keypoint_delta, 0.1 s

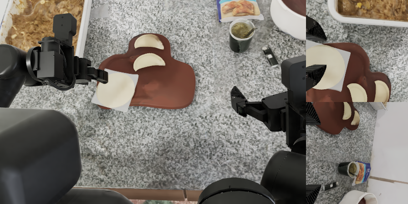R 164 656 341, -20 58 79, 97 1 24, 105. L -264 770 439, 11 94 32, 99 -10 -4, 48. Camera 862, -11 90 42, 99 12 0

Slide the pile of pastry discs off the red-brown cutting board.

L526506509476508499486503479
